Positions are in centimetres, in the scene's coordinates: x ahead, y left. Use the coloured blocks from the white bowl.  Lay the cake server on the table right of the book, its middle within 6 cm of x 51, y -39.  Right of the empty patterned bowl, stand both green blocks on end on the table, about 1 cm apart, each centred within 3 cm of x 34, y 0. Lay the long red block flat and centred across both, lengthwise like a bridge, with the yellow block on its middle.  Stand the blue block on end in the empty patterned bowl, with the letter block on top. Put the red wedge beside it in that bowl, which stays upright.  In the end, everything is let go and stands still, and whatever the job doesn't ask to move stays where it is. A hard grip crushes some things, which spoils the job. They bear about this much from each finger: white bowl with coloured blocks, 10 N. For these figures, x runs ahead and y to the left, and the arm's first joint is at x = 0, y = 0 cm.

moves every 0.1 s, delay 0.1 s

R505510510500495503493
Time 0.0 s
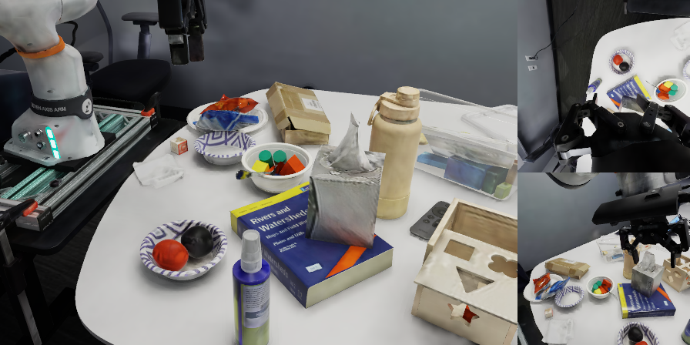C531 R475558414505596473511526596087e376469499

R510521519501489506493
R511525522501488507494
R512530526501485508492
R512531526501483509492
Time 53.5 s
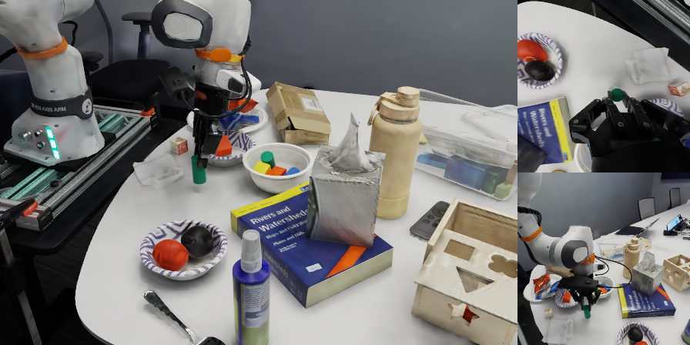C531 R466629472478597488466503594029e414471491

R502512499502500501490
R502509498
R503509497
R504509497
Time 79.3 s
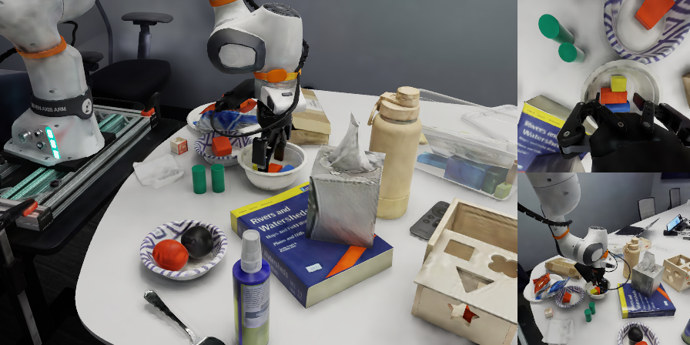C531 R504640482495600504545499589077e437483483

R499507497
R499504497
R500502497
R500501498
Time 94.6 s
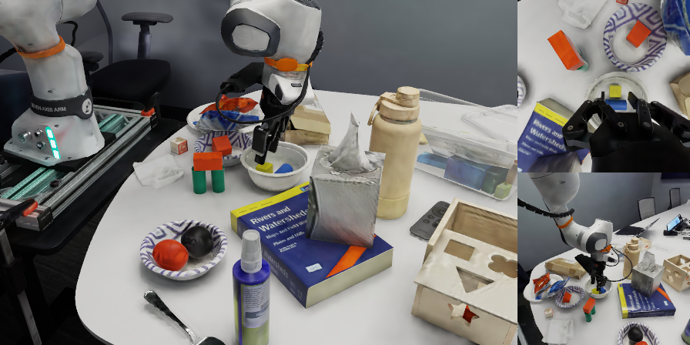C531 R501632484481598509545500589057e434481483

R502520501
R502519500
R502518500
R502518501
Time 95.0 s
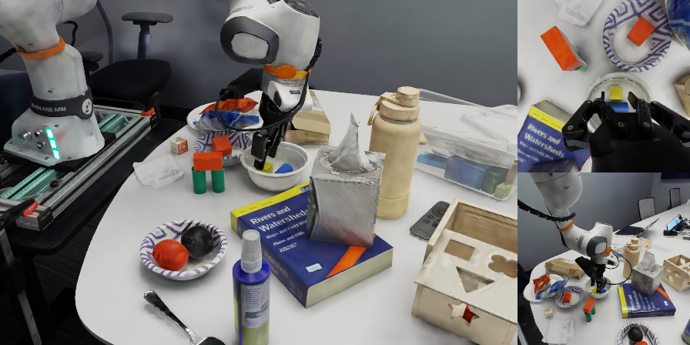C531 R501636484481598510545500589057e436482482

R502519501
R502518501
R502515501
R502512500
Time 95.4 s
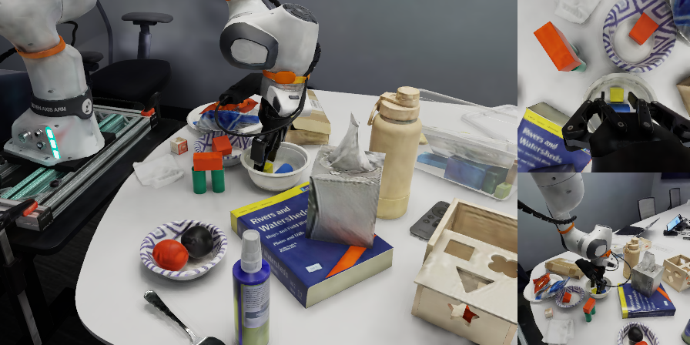C531 R501638484481598510545500589057e437484482

R503510500
R503509500
R503509500
R502508500
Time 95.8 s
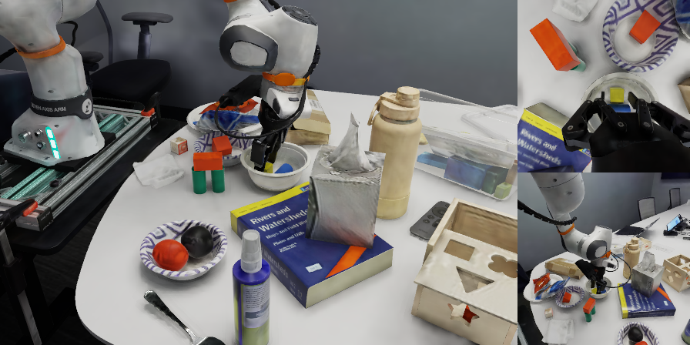C531 R501639484482598510545500589057e438484482

R501506500
R501503500
hold
hold
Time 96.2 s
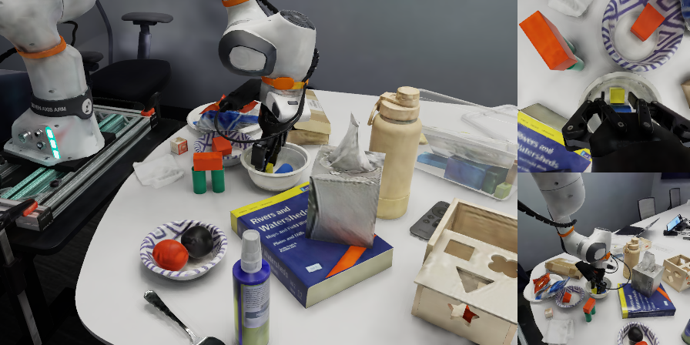C531 R501641485483598509545500589057e440485482

hold
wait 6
R500498500500501500460
R501499500500501500460
R501498500500500500460
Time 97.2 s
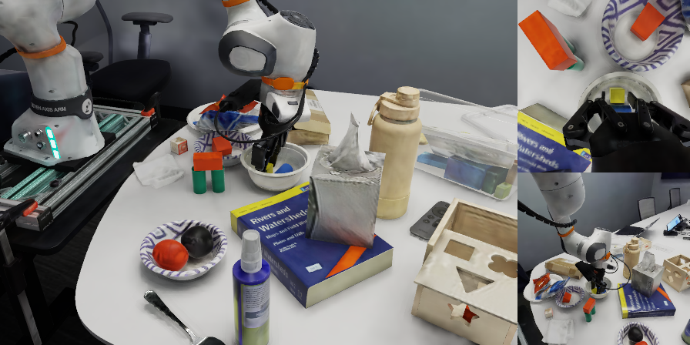C531 R501641485483598509545500589050e440485482

R500498500500500500460
R500498500500500500466
R500499500500500500470
R501486500500500500470
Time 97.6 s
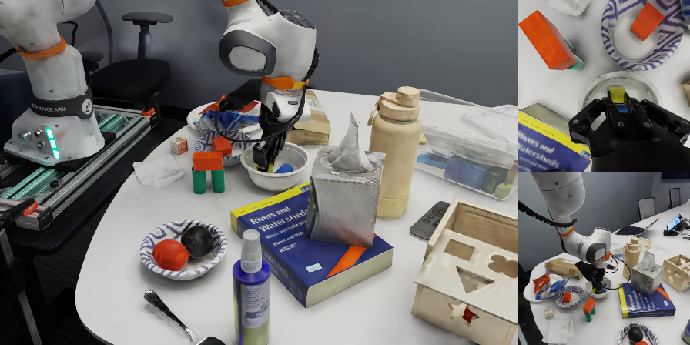C531 R501641484483598509546500589030e439485482

R502474499500500501470
R499462498
R495455498
R482452495502495501490
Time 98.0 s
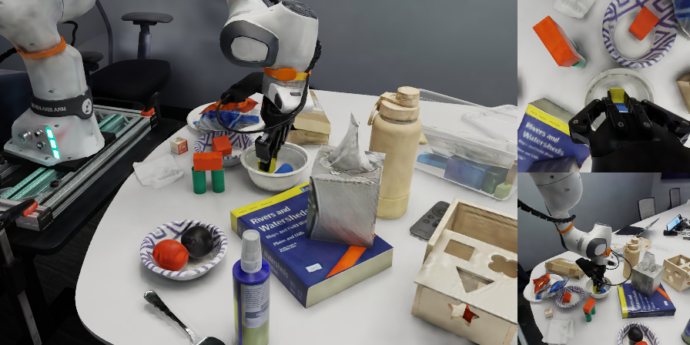C531 R503635483484598508545501589030e436482484

R470451491502489501490
R455452486502484501490
R446453484502482501490
R441456485502480501490
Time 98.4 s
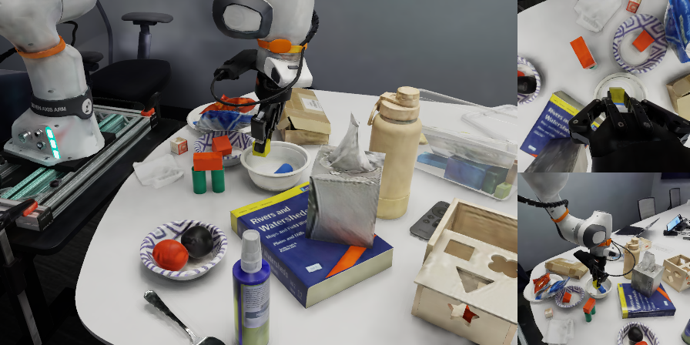C531 R498622479483598505536501593030e424475488

R440460486502480501490
R446471489502480501490
R454480493502483500490
R462488495503485500490
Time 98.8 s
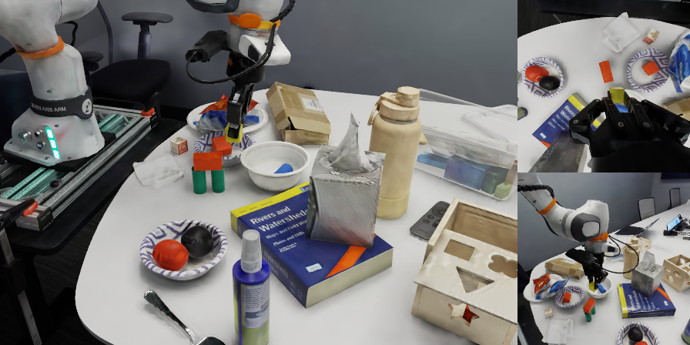C531 R484611474481598501518502598030e409469494

R469493497503488501490
R478496499503491501490
R484500500503493501490
R487503500503494500490
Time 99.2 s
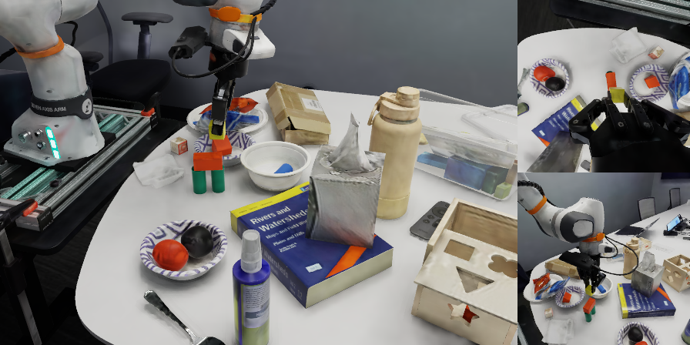C531 R477609472481598499507502600030e401468497

R488505499503495500490
R489507498502495500490
R490507498502495499490
R491508497502495499490
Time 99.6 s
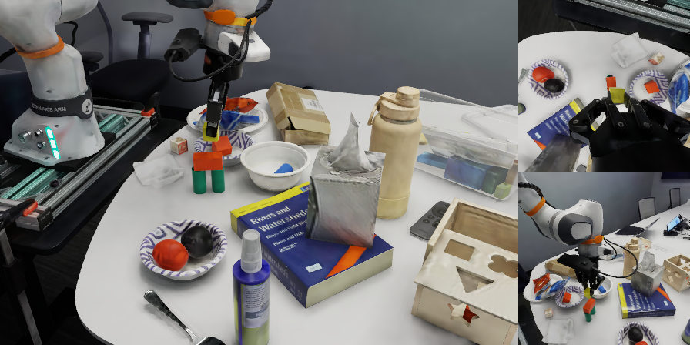C531 R474611472479598500503501600030e401468498

R494506497501496499490
R496504497501497498490
R498502496501497498490
R499502496501497498490
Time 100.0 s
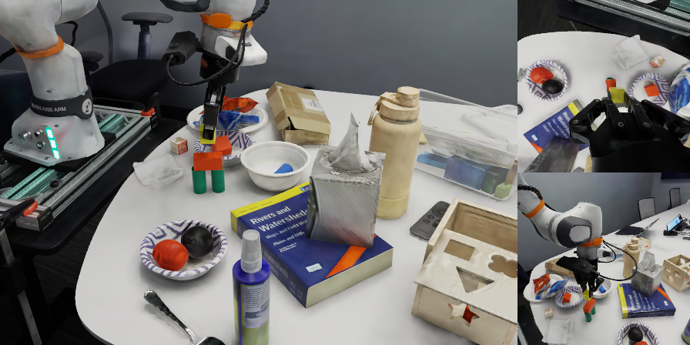C531 R472612473479598500501500600030e401468498

R499501496
R499501497
R499501498
hold
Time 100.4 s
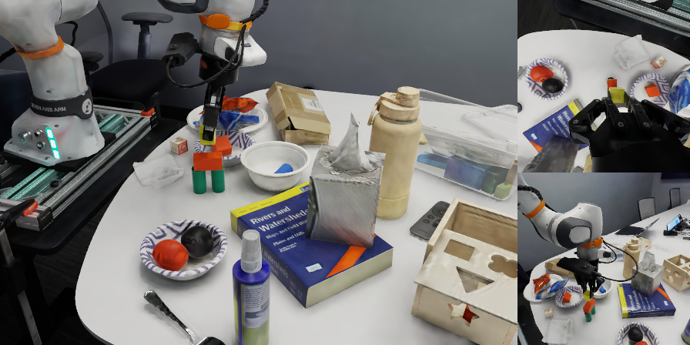C531 R472612472480598500499500600030e401468498

hold
hold
hold
hold
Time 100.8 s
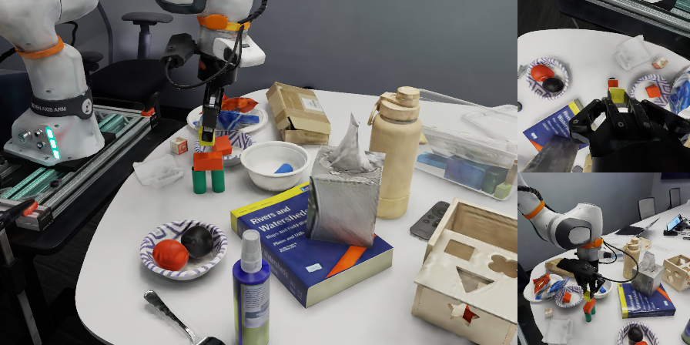C531 R472612471481598500498500600030e400468498

hold
hold
hold
hold
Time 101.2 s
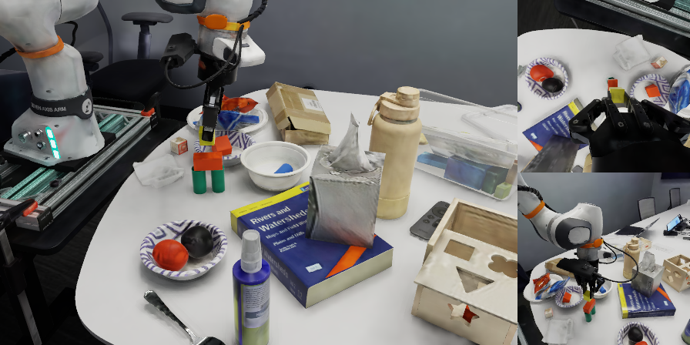C531 R472612472481598500499499600030e400468498

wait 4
R500506499
R500511499
R500513499
R500515500
R501516499
R501516499
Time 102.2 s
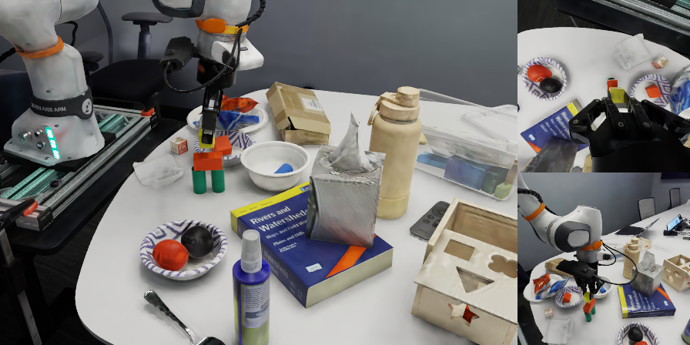C531 R471614472482598501499499600030e401468497

R501514498
R501513498
R502513498
R502512498
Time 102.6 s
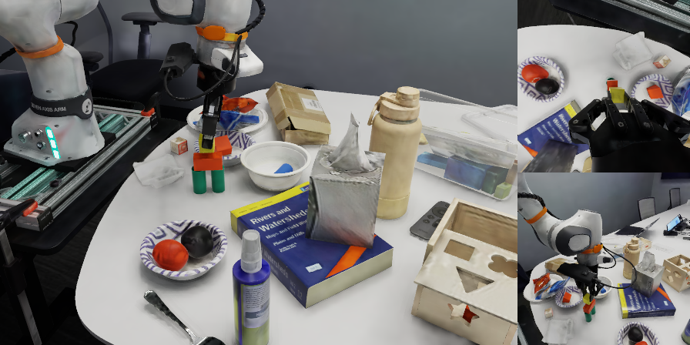C531 R471617472482598501499498600030e404468496

R501509497
R501507497
R501506497
R501505497
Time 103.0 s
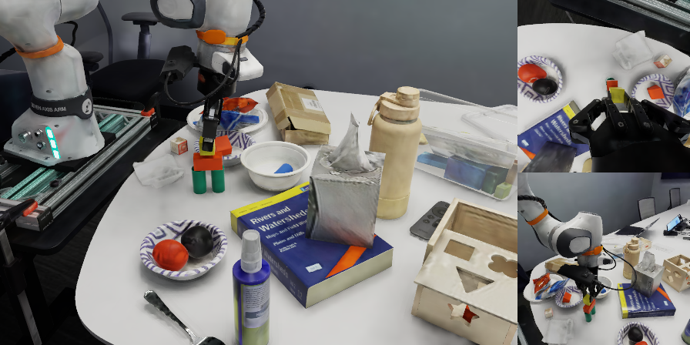C531 R471619472482598502499498600030e405468495

R501505497
R501504497
R502503498
R503502499
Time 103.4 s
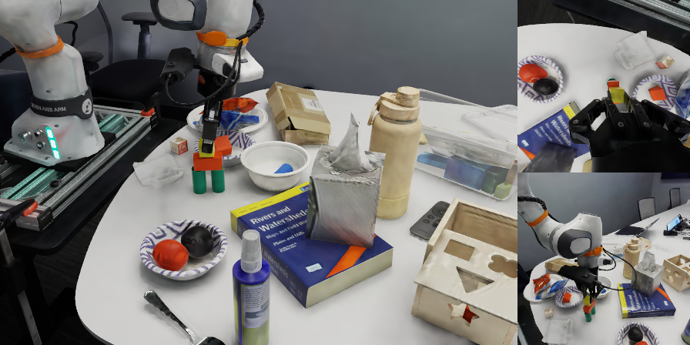C531 R471620472481598500498499600030e406469495

R503500499
R502500500
hold
hold
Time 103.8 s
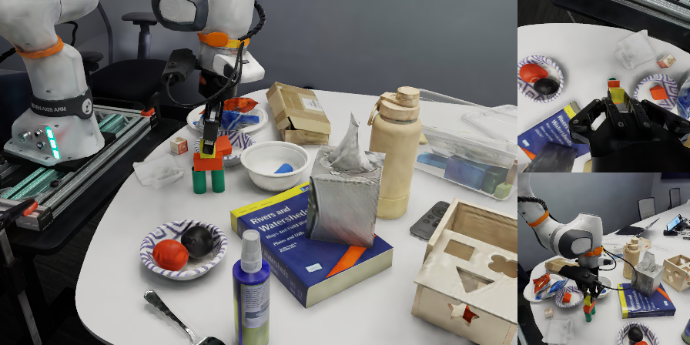C531 R472620472481598500499500600030e407469494

hold
R500500500500501501517
R499500500500501501517
R499500500500501501517
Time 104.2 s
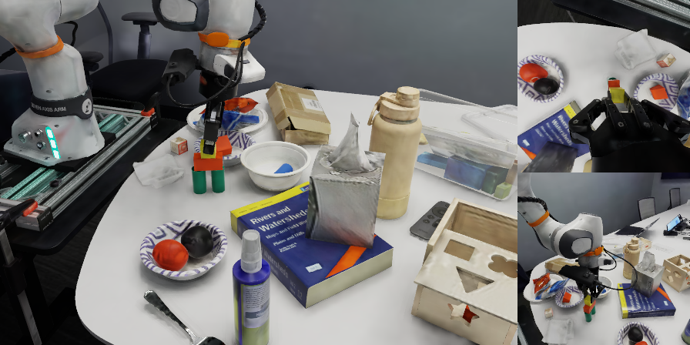C531 R472620472481598500499500600033e407469494

R499499500500500501510
hold
R499498500
R499498500
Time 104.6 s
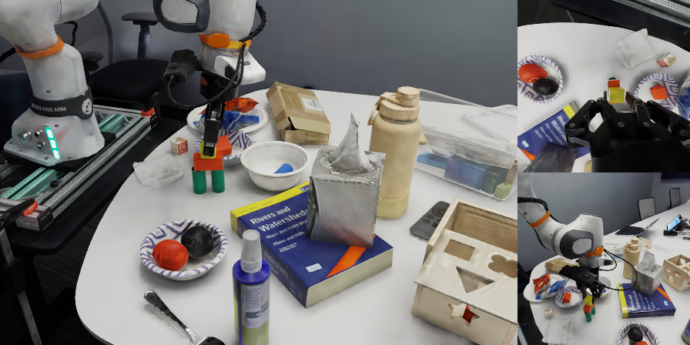C531 R472620472481598500499500600047e408469494

R498498500
R498498500
R499498500
hold
hold
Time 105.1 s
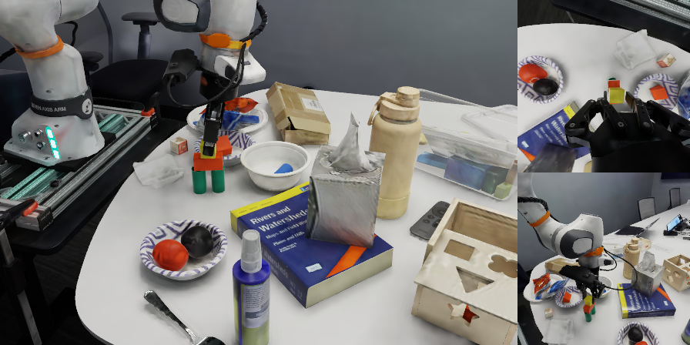C531 R472620472480598500499499600047e408469494

hold
hold
R500484500
R500469500
R504464500501497497500
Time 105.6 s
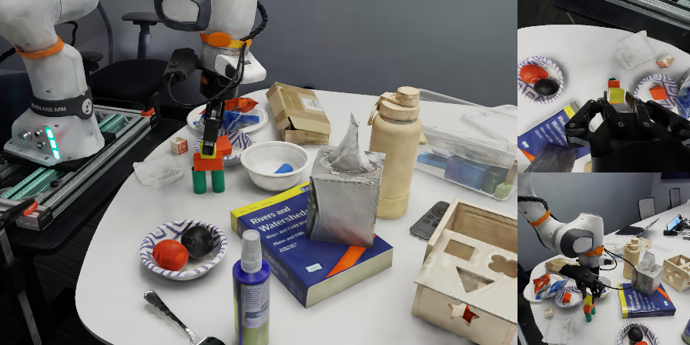C531 R472619471479598500499500600047e406469494

R507464502502493495500
R510474504503487492500
R513483506505482490500
R514491506506478488500
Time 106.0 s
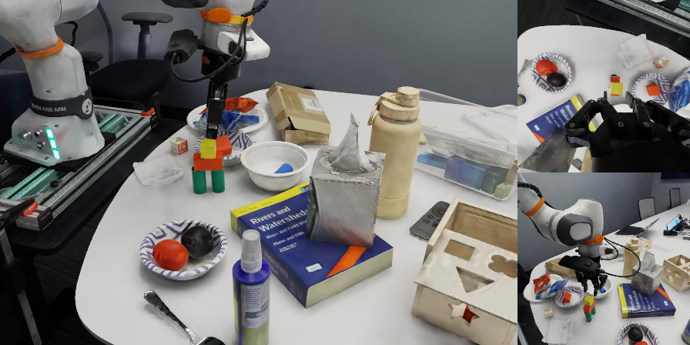C531 R475609470483599498492501600047e399468498

R515497506506477487500
R517500505506476486500
R517501504505476485500
R518501504505476485500
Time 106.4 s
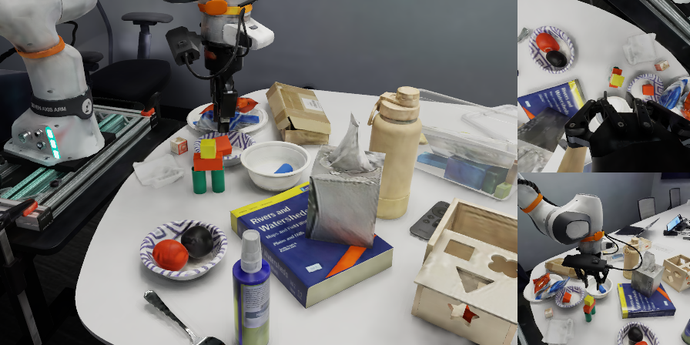C531 R480607471493600500470497595047e396467499

R518501503504476485500
R519502503504476485500
R519503503504476485500
R520505502504476485500
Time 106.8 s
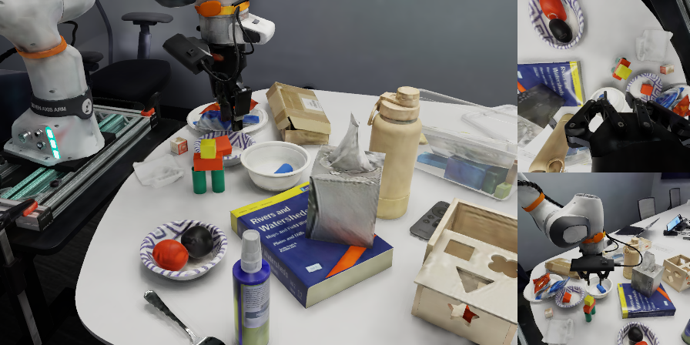C531 R485606471504600505448498585047e396467497

R521508501504476485500
R522513501503476486500
R523517500502476486500
R527526500501478487500
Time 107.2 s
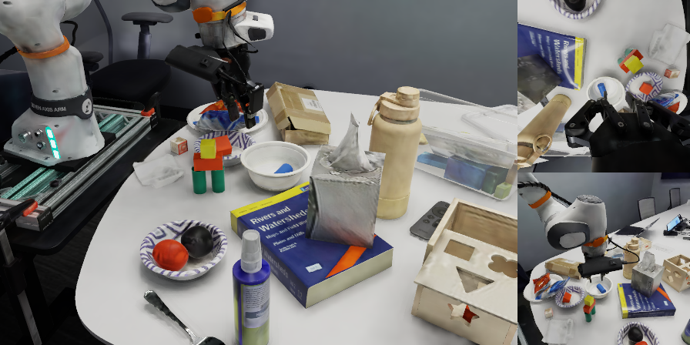C531 R491606473516598513429502570047e397467495

R530532499501481489500
R525529496499487492500
R522531493498490494500
R519530492497493495500
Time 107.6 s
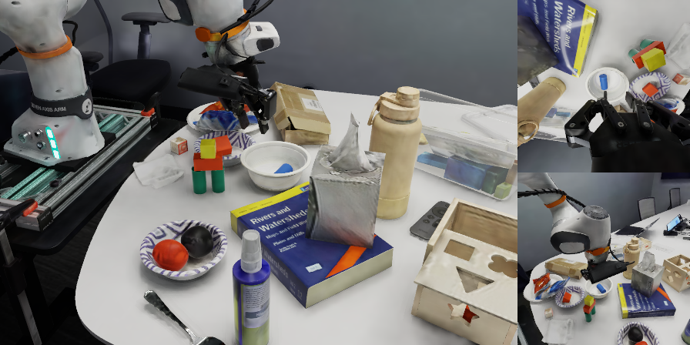C531 R497612476523595521418507557047e406469493

R517528492497494496500
R514526492497495497500
R512523492497496497500
R510520492496497497500
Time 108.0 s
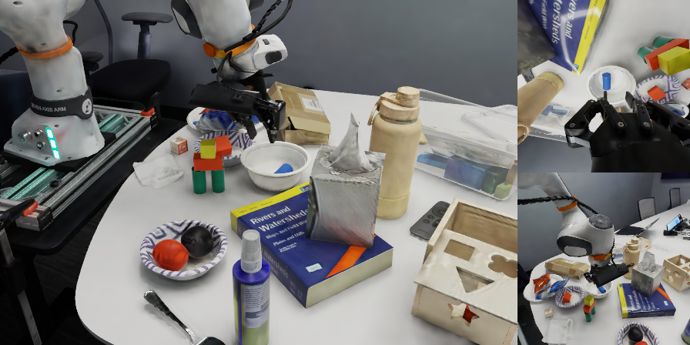C531 R501617477524594524415509551047e415471492

R509518492496498498500
R508517492496498498500
R507517492496498498500
R506517492496498498500
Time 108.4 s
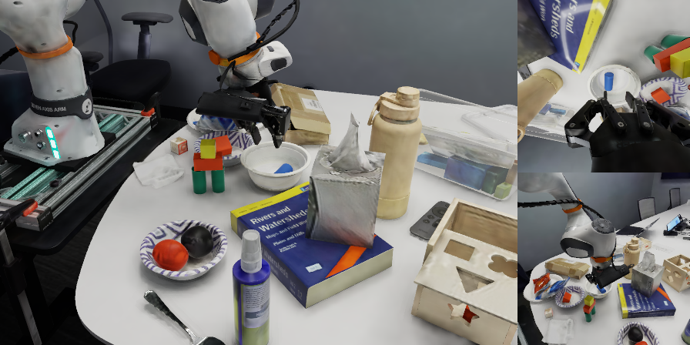C531 R504620478525594525413510549047e420473492

R504515491496499498500
R502513490496500498500
R501511489496500499500
R500509489496501499500
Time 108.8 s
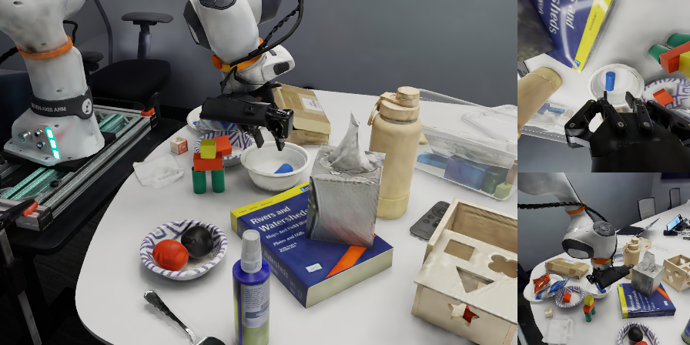C531 R505622478525593525412511547047e422474492

R500508489496501499500
R499508489496501499500
R499508491497500499500
R499506495
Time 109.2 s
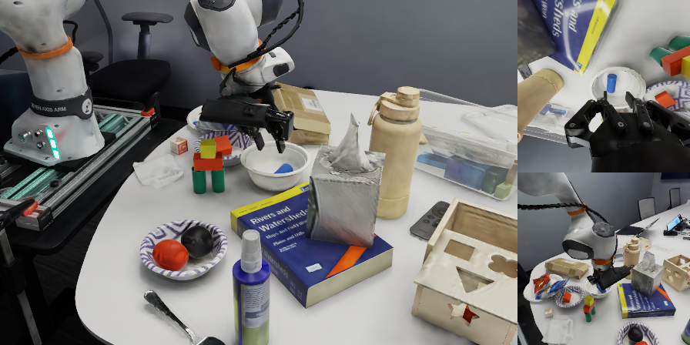C531 R505623476526594523413513547047e423474492

R500503497
hold
hold
hold
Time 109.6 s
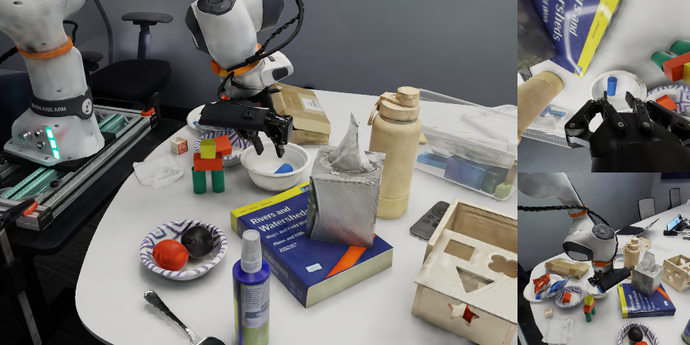C531 R505625475526594522413514547047e425475492

hold
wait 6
R501509504
R504519506
R506528507
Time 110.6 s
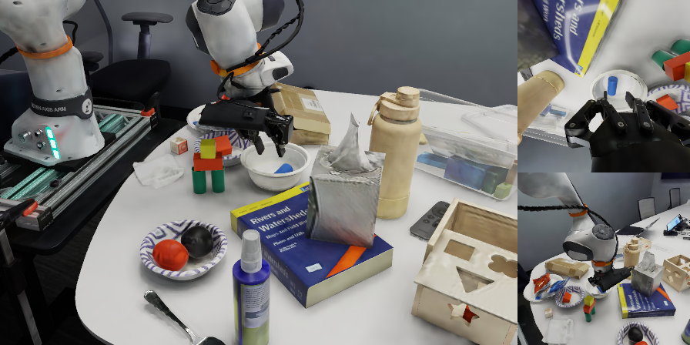C531 R505625476527594522413514547047e425475492

R507534506
R507529503
R508528501
R508524500
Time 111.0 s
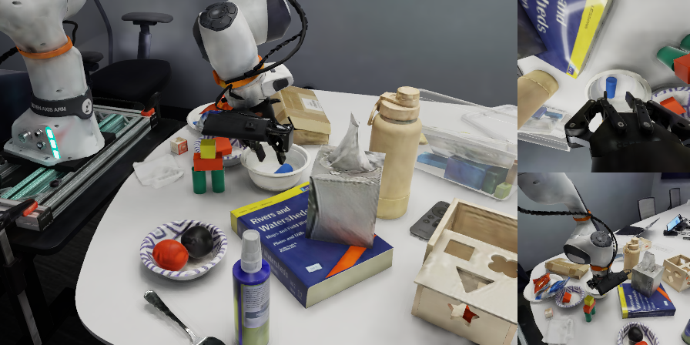C531 R506632479527593523413514547047e431478491

R508519499
R507517499
R506516499
R505515499
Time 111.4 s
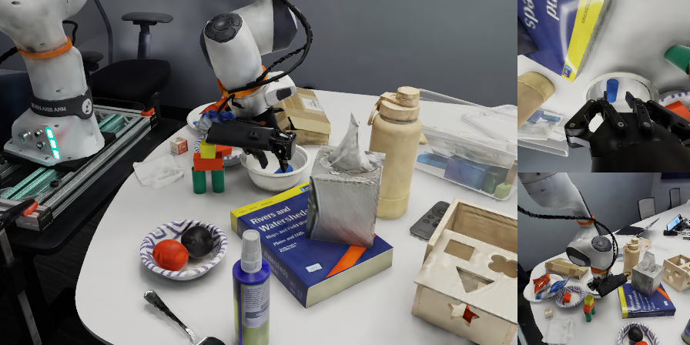C531 R508636480527594523413514547047e436481491

R504512499
R504512499
R504512499
R505513499
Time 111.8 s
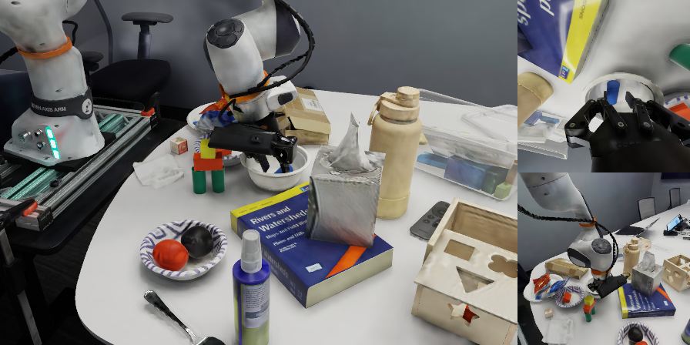C531 R508639480527593523413514547047e438483490

R504512499
R503510498
R502508497
R502506497
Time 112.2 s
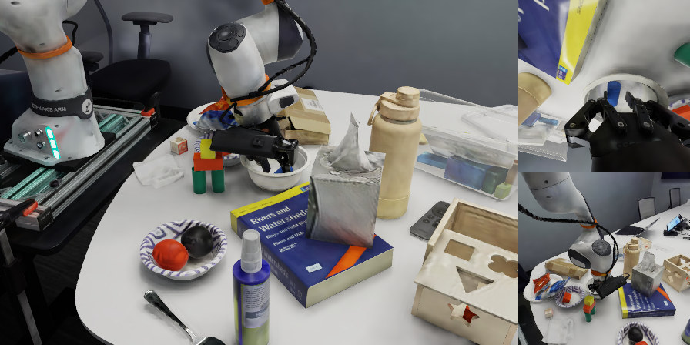C531 R509641481527594523413514547047e440484490

R502505497
R501504498
R501503499
hold
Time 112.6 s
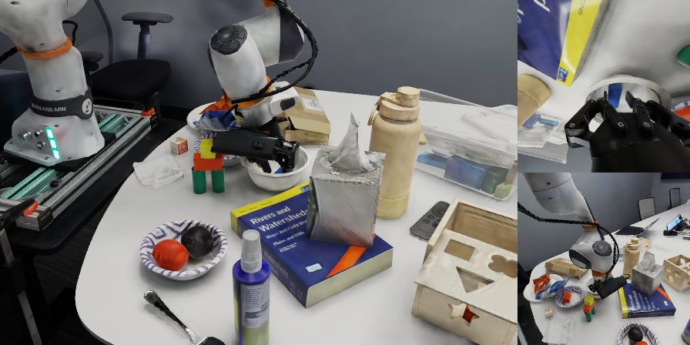C531 R509642480527594522413514547047e441485490

hold
hold
hold
hold
R500499500500500501460
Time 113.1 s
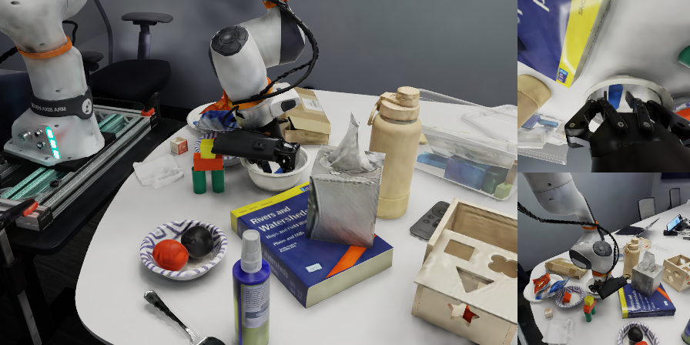C531 R510642480527594522413514547047e442485490

R501499499500500501460
R501499499500500501460
R500499499500500501466
R499499500500500501471
